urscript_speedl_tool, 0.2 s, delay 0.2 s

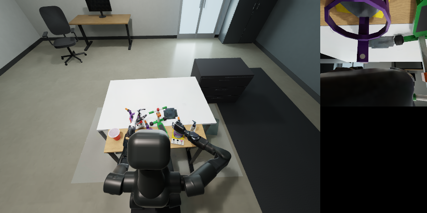R 153 996 610, -2 57 82, -100 0 -2, 53, tips -55 86 167, -60 155 180, -50 91 113, -69 94 108, -86 95 101. L -131 902 657, 91 17 38, -25 -49 84, 44, tips -5 113 152, -4 178 160, 16 107 102, 27 112 103, 43 113 105. Camera 1141, 0 78 63, 100 0 0

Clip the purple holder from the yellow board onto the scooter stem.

speedl(in_tool([-0.006, -0.032, 0.008, 0.01, -0.02, 0.02]), a=5) # right
rq_move(78) # right
set_thumb([0.000, 0.000, 0.000]) # right
set_index([0.000, 0.000, 0.000]) # right
set_middle([0.000, 0.000, 0.000]) # right
set_ring([0.000, 0.000, 0.000]) # right
set_little([0.000, 0.000, 0.000]) # right
speedl(in_tool([0.000, 0.000, 0.000, 0.00, 0.00, 0.00]), a=5) # left
rq_move(110) # left
set_thumb([0.000, 0.000, 0.000]) # left
set_index([0.000, 0.000, 0.000]) # left
set_middle([0.000, 0.000, 0.000]) # left
set_ring([0.000, 0.000, 0.000]) # left
set_little([0.000, 0.000, 0.000]) # left
